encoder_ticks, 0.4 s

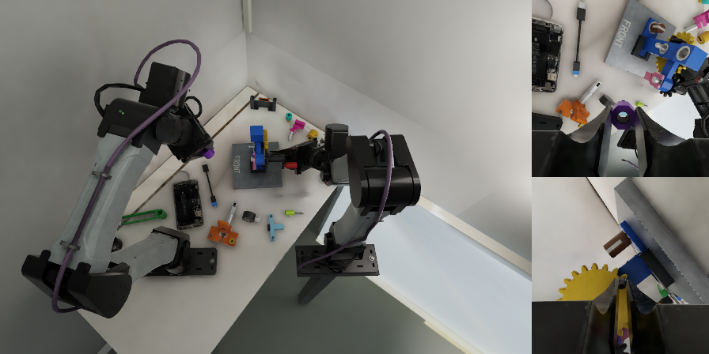R joints 1 91 21 32 -45 90, 294 -56 64, 54 71 -45, -63 -1 -78, 8. L joints -18 59 71 -71 -2 -49, 200 116 237, 51 -14 -85, 42 -82 38, 23. Camera -192 -8 837, 47 -2 -88, -2 -100 1
2059,3085,2284,2409,1541,3072,8,1842,2719,2861,1242,2030,1488,23

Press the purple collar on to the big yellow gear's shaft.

2060,3089,2286,2405,1531,3069,0,1787,2659,2737,1370,2018,1188,10
